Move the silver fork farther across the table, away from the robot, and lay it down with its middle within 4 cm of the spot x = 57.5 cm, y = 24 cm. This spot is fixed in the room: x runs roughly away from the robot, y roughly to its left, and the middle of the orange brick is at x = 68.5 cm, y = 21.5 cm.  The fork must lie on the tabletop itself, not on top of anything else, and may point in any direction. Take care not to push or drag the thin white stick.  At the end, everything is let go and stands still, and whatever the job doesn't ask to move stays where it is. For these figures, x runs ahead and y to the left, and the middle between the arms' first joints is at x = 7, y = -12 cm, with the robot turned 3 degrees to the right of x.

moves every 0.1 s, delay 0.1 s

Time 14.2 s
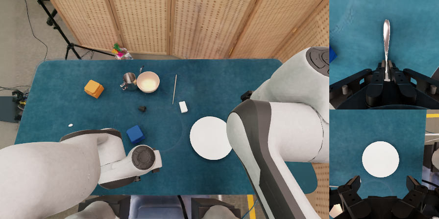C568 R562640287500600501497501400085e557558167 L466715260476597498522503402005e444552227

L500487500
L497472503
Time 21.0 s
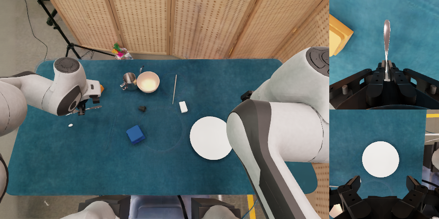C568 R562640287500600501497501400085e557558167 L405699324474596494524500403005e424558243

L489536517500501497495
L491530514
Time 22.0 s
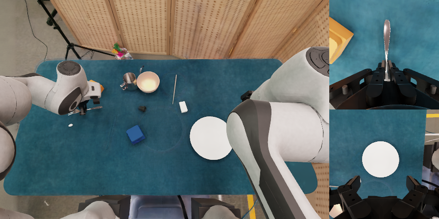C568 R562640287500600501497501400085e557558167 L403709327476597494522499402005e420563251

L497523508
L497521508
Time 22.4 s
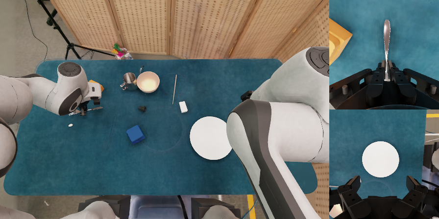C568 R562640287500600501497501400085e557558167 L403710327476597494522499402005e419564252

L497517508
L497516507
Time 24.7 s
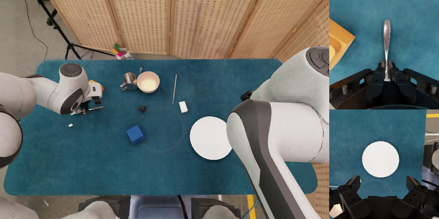C568 R562640287500600501497501400085e557558167 L402715329477597494523499403005e418567256

L500497498499500500527
L500496499500500500527
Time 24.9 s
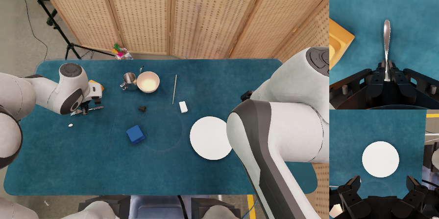C568 R562640287500600501497501400085e557558167 L402714329477597494523499403016e418567256

L501495499500500500515
L501486499
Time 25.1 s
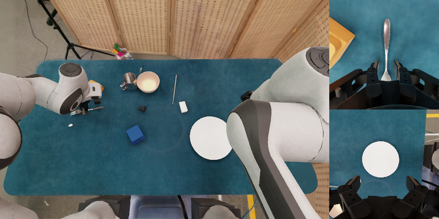C568 R562640287500600501497501400085e557558167 L402714329476597494523500403032e418567255

L501478499
L502462499
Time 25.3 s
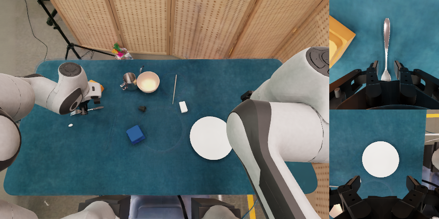C568 R562640287500600501497501400085e557558167 L401712329475597494523500403032e419565254

L503449499
L503445498
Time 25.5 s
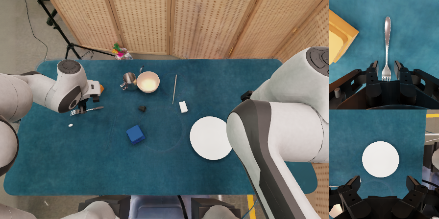C568 R562640287500600501497501400085e557558167 L401706329475597494524500403032e420563250

L502445497
L502459496499501497500
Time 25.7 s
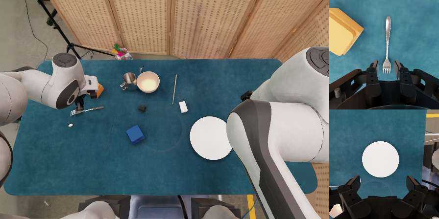C568 R562640287500600501497501400085e557558167 L401696330474596494524501403032e422559245

L503472495499501497500
L504488496499501496500
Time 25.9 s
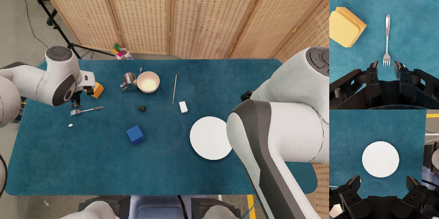C568 R562640287500600501497501400085e557558167 L401690329473596495524501403032e424557240

L505499497498501496500
L505504498498501496500
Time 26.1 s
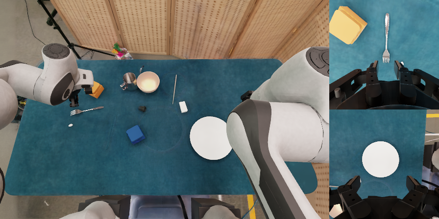C568 R562640287500600501497501400085e557558167 L401688329473596495524501403032e425556239

L504505500498501496500
L504504501499501496500
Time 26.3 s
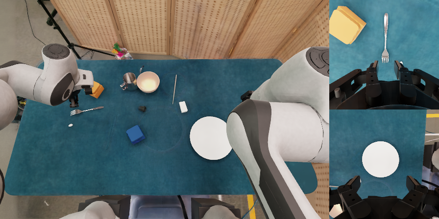C568 R562640287500600501497501400085e557558167 L401688328473596494524501403032e425556239

L504504502499501496500
L503504502499501496500
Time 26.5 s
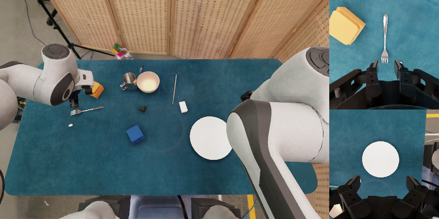C568 R562640287500600501497501400085e557558167 L401689328475597494524500403032e425556238

L502503502
L501503503
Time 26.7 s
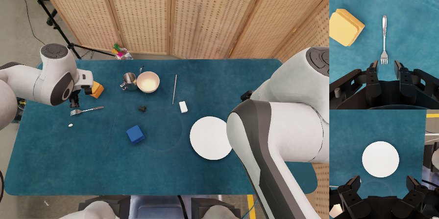C568 R562640287500600501497501400085e557558167 L402689328476597494523499403032e425556238

L501503503
L501503503
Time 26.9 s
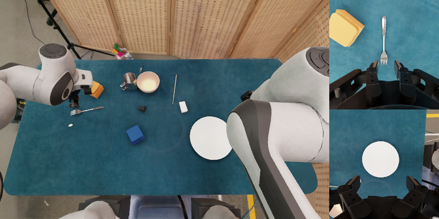C568 R562640287500600501497501400085e557558167 L402689328477597493523499403032e425556238

L501502503
L500502504
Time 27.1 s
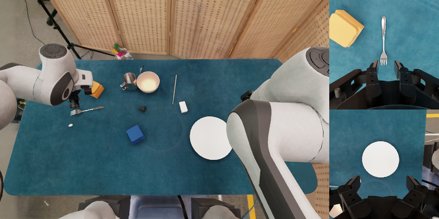C568 R562640287500600501497501400085e557558167 L402689328477597493523499403032e424556239

L500501504
L499500504
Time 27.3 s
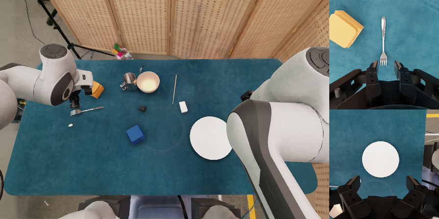C568 R562640287500600501497501400085e557558167 L402689328477597493523499403032e424556239

L499500503
hold
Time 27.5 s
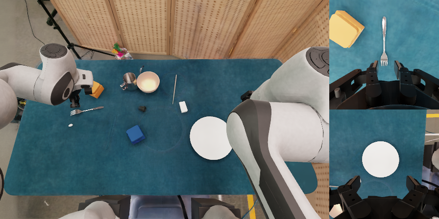C568 R562640287500600501497501400085e557558167 L402689329477597493523499403032e424556239

hold
hold
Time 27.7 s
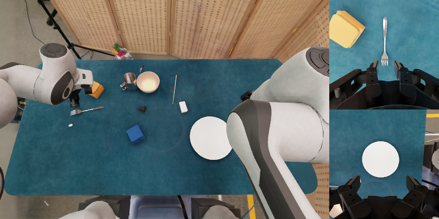C568 R562640287500600501497501400085e557558167 L402689329477597493523499403032e424556239

hold
hold
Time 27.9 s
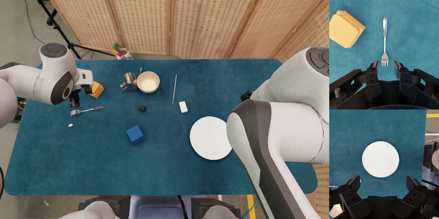C568 R562640287500600501497501400085e557558167 L402689329477597493523499403032e424556240

hold
hold
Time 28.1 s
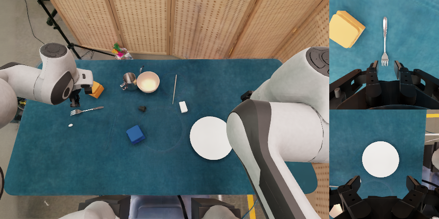C568 R562640287500600501497501400085e557558167 L402689329477597493523499403032e424556240

hold
hold
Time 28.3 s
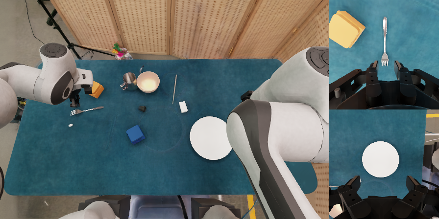C568 R562640287500600501497501400085e557558167 L402689329477597493523499403032e424556240

hold
hold
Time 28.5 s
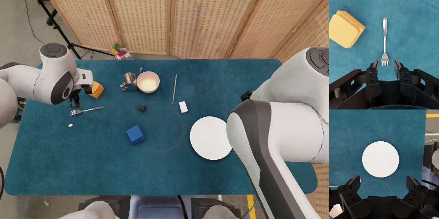C568 R562640287500600501497501400085e557558167 L402689329477597493523499403032e424556240

hold
hold
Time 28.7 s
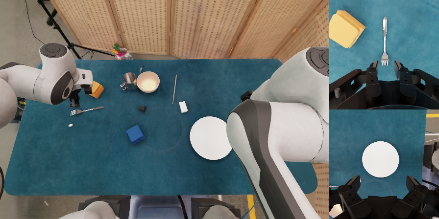C568 R562640287500600501497501400085e557558167 L402689329477597493523499403032e424556240

done
